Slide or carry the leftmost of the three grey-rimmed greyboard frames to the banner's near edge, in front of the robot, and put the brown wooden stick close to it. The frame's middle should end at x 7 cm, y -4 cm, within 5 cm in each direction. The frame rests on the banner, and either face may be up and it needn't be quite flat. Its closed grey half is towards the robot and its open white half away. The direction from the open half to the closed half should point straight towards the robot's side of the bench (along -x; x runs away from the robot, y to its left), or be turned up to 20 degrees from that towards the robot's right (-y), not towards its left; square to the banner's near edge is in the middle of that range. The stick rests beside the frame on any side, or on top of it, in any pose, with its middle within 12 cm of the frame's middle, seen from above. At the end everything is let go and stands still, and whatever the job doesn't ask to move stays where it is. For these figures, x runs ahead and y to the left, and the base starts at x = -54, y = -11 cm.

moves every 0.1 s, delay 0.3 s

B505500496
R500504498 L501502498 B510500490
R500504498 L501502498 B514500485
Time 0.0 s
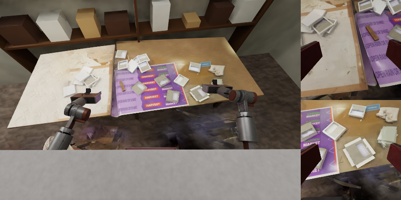C561 R606691390500570571600501499084e610648254 L397696378500566575600500500084e392650239 E500561

R500502498 L500502498 B518501484
R500502498 B520501481
R500502498 B520501481
B520501481
B520501480
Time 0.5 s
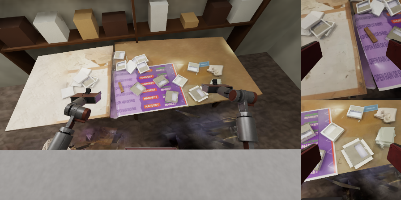C561 R606691390500570571600501499084e610648255 L397696378500566575600500500084e392650239 E500561

B520501480
B520501480
B520501480
B520501480
B520500480
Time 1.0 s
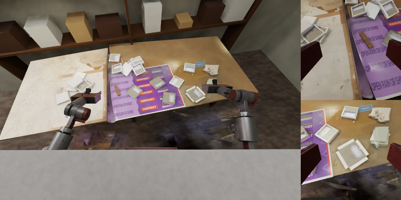C561 R606691390500570571600501499084e610648255 L397696378500566575600500500084e392650239 E500561

B521500480
B521500480
B521500480
B520500480
B520500481
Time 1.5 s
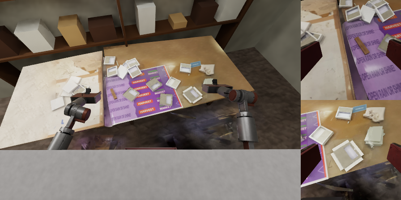C561 R606691390500570571600501499084e610648255 L397696378500566575600500500084e392650239 E500561

B520500481
B520499480
B521499480
B521499480
B521500480
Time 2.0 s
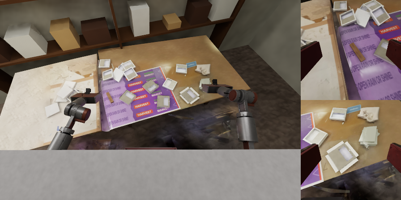C561 R606691390500570571600501499084e610648255 L397696378500566575600500500084e392650239 E500561

B520500480
B520500480
B520500480
B520500480
B520500480
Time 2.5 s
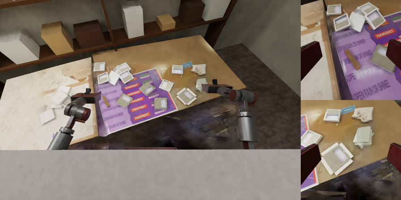C561 R606691390500570571600501499084e610648255 L397696378500566575600500500084e392650239 E500561

B521500480
B521499481
B521499481
B521499481
B520500480
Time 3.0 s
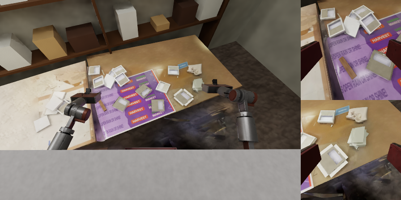C561 R606691390500570571600501499084e610648255 L397696378500566575600500500084e392650239 E500561

B520500480
B520500480
B520500480
B520500480
B521500480
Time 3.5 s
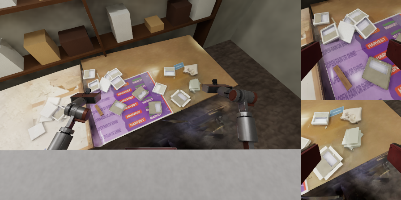C561 R606691390500570571600501499084e610648255 L397696378500566575600500500084e392650239 E500561

B521500480
B521500480
B521500480
B520500480
B520500480
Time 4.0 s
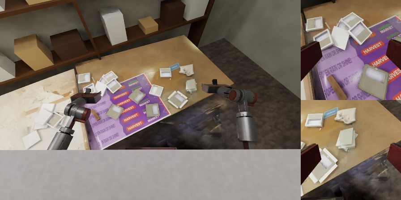C561 R606691390500570571600501499084e610648255 L397696378500566575600500500084e392650239 E500561

B520500481
B520500480
B521500480
B521500480
B521500480
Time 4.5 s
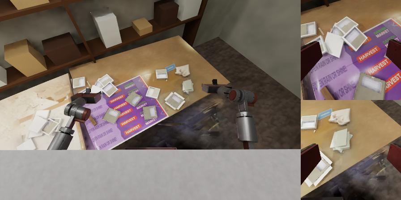C561 R606691390500570571600501499084e610648255 L397696378500566575600500500084e392650239 E500561

B520500480
B520500480
B520500480
B520500481
B521500481
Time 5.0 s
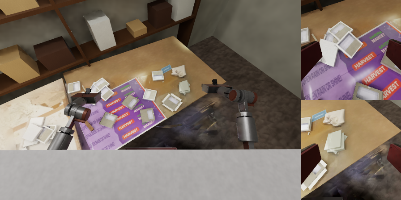C561 R606691390500570571600501499084e610648255 L397696378500566575600500500084e392650239 E500561

B521500481
B521500480
B521500480
B520500480
B515500485
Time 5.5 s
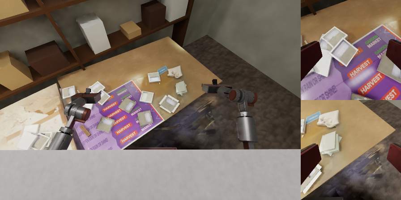C561 R606691390500570571600501499084e610648254 L397696378500566575600500500084e392650239 E500561

B510500490
B506500495
hold
hold
hold
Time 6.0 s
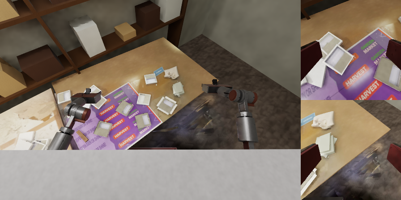C561 R606691390500570571600501499084e610648255 L397696378500566575600500500084e392650239 E500561

hold
L495508496497498498500e497500500
L482531481490493494500e489499500
L466558461480485490500e479497499
L452573441473478487500e470495500
L443575425470472486500e465493499
L440566415469469487500e464491499
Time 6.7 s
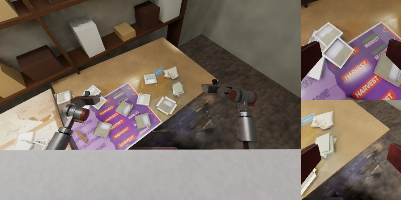C561 R606691390500570571600501499084e610648255 L393706372499574567599494508084e388649239 E500561

L443551413470468489500e465490500
L451535420473470492500e469490501
L463520437479477495500e476491501
L478509462488486497500e485494500
L492502486496495499500e494498500
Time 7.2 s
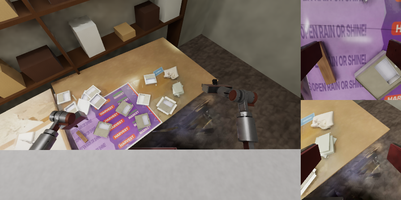C561 R606691390500570571600501499084e610648255 L364740330498599516576491564084e372646238 E500561

L499500497
hold
hold
hold
L497504503500499500487
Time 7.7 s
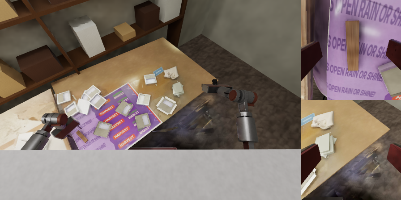C561 R606691390500570571600501499084e610648255 L356743317500600501564499577084e366644238 E500561

L495507506499499500487
L494507507500500500482
L494508507500500500486
L495509505500500500481
L496509506500500500485
L496510504500500500494
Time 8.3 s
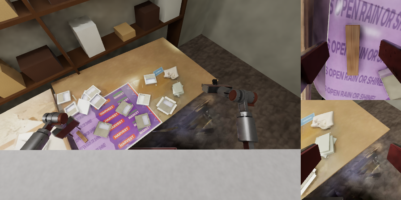C561 R606691390500570571600501499084e610648255 L354747318500600500562500578063e366643241 E500561

L497510504
L499511502
L499511501
L500512501
L500512501
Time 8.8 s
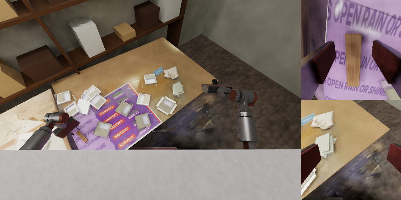C561 R606691390500570571600501499084e610648255 L352752320500600500562500578047e366643246 E500561

L501511501
L501511501
L500509500
L500507501
L500504501500500500468
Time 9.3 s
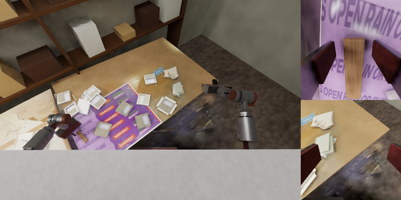C561 R606691390500570571600501499084e610648255 L352758320500600500562500578047e367643249 E500561

L500501501500500500468
L500500500500500500486
L500500500500500500488
L500500500500500500488
L500500500500500500488
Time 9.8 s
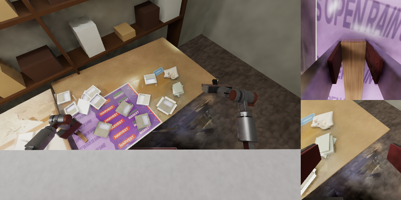C561 R606691390500570571600501499084e610648255 L352761320500600500562500578027e367643251 E500561

L500492500
L501485500
L500468500
L499453499
L499470499
L499493498
hold
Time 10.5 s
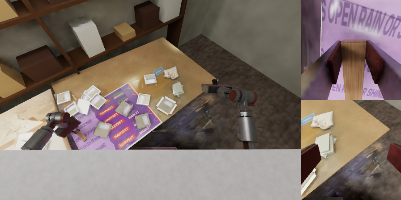C561 R606691390500570571600501499084e610648255 L353750321500600500563499578027e366643247 E500561

hold
hold
L502501501500502500490e501500501
L507503505500506500490e503501505
L513505511500512499490e506501511
L519506517500517499490e509502517
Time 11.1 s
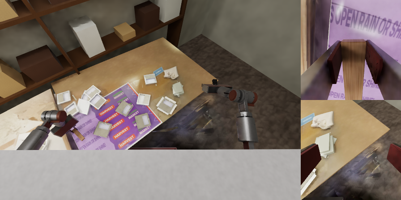C561 R606691390500570571600501499084e610648255 L352745321500600500563500578027e365643245 E500561

L524506521500521499490e511501522
L528506525500525499490e513501525
L530505528500527499490e515500528
L532503530501528499490e515499529
L531502530501529500490e515497529
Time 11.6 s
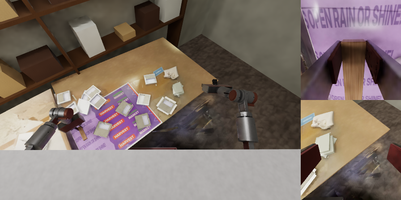C561 R606691390500570571600501499084e610648255 L361749328501600499583499555027e369643252 E500561

L529501529501529500490e515496529
L527498528501526500490e515495527
L524497526501523501490e513495524
L520497522501520501490e511495520
L514497516501515500490e508496515
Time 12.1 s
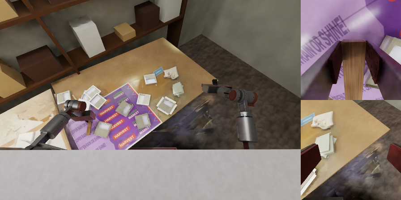C561 R606691390500570571600501499084e610648255 L377750342501600499600499504027e376642267 E500561

L508498509500508500490e505498508
L502499504e502499504
hold
hold
hold
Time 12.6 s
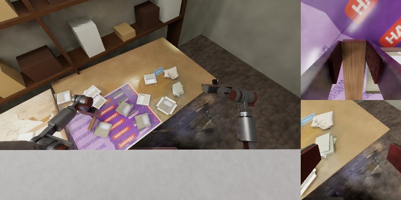C561 R606691390500570571600501499084e610648255 L384749350500600500597500477027e381640275 E500561

hold
L500505503
L499510506501501500490
L499511506
L500512503
L501513501
L500513501
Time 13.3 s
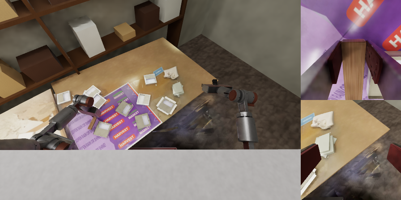C561 R606691390500570571600501499084e610648255 L384752352500600501597500476027e382639278 E500561

L504511500
L508509499
L511505498
L513501497
L512500494
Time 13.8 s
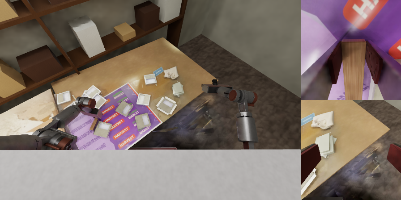C561 R606691390500570571600501499084e610648255 L385759352500600501597500476027e385637282 E500561

L509501490
L506501488500498500490
L504501486
L502501485500498500490
L501501485
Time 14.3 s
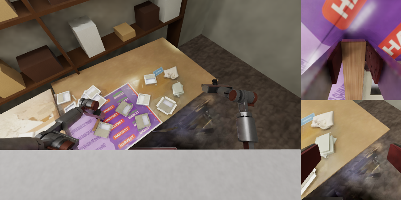C561 R606691390500570571600501499084e610648255 L391759350500600501597500476027e387639279 E500561

L500501485499498500490
L501500485499497500490
L502500485500496500490
L503501485500494500490
L503501485500493500490
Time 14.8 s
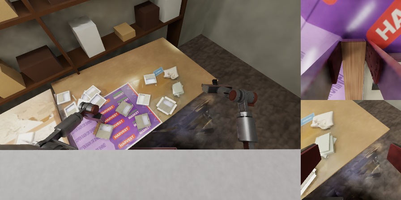C561 R606691390500570571600501499084e610648255 L392759343501600501598500480027e386643270 E500561

L504500486500494500490
L504501486500494500490
L505501486500493500490
L505501486500493500490
L505500486500493500490
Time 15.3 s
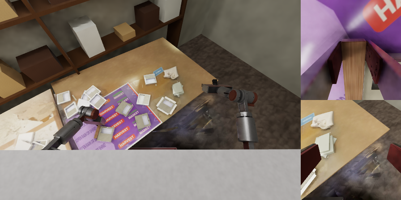C561 R606691390500570571600501499084e610648255 L393759335500600501600500491027e387646261 E500561

L505500486499493500490
L506501486499493500490
L506500487500493500490
L506500487500493500490
L506501487500493500490
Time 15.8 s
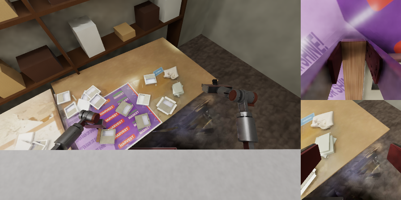C561 R606691390500570571600501499084e610648255 L396759328500600501600500504027e390648254 E500561

L507501487500493500490
L507500487500493500490
L507500487500492500490
L507501487500492500490
L508501488500492500490
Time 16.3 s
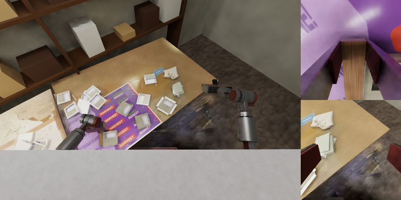C561 R606691390500570571600501499084e610648255 L399760322500600501598500518027e394650247 E500561

L508500488500492500490
L509500488500492500490
L509500488500492500490
L509500489500492499490e502500490
L509500489500492499490e500500491
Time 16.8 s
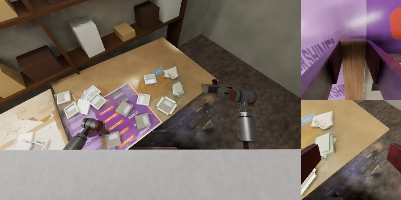C561 R606691390500570571600501499084e610648255 L403760316500600501595500532027e399650240 E500561

L508501489500492500490
L509501489499492500490
L510500489499491500490
L510500490500491500490
L511500490500492500490e499500490
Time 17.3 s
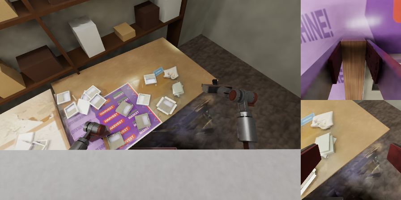C561 R606691390500570571600501499084e610648255 L408760310500600501588499547027e402650234 E500561

L501502496500495500490e487501497
L490504501
L492502503500500500516
L498500502500500500516
L500500500500500500507
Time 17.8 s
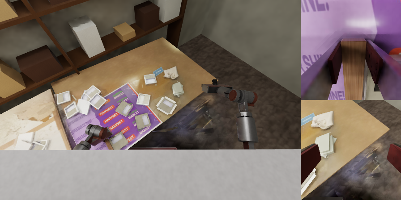C561 R606691390500570571600501499084e610648254 L410760306500600501581499558027e404650231 E500561

hold
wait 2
L500489500
L500478500
L498464496500500500522
L495453491500500500522e487498478
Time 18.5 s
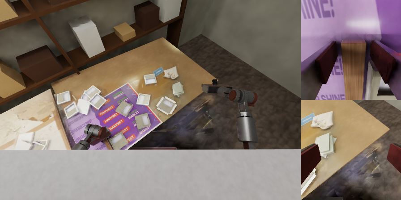C561 R606691390500570571600501499084e610648254 L409760307500600501581499558042e402650231 E500561

L491452482500500500527e483497472
L487454476500501500520
L492475484500500500506
L498495494
hold
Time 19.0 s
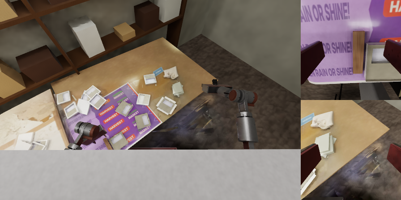C561 R606691390500570571600501499084e610648255 L406738302500600502581499558081e399649222 E500561

hold
hold
hold
hold
hold
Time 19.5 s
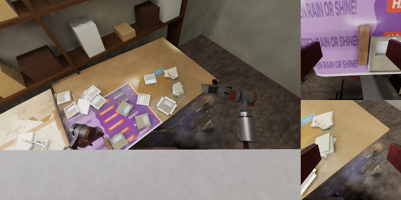C561 R606691390500570571600501499084e610648255 L405734299500600501581499558084e398649217 E500561

hold
hold
hold
hold
hold
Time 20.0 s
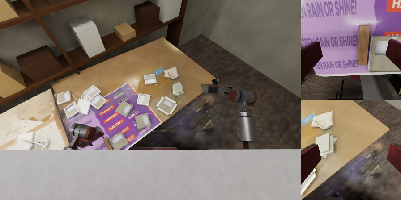C561 R606691390500570571600501499084e610648255 L405734299500600501581499558084e398649217 E500561

hold
hold
hold
hold
hold
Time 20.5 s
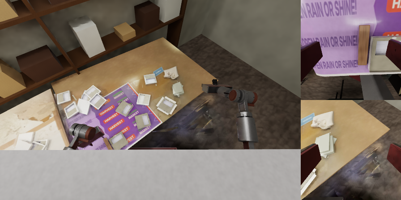C561 R606691390500570571600501499084e610648255 L405734299500600501581499558084e398649217 E500561

done
